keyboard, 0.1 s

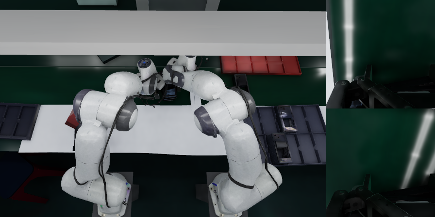R 78 1182 629, -17 99 1, 15 3 -99, 88. L -34 1184 578, 17 99 2, -13 1 99, 88. Camera 1184, 0 93 36, 100 0 0

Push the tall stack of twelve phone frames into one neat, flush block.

R> d1 r1 s3 e3 L> r1 w2 e4
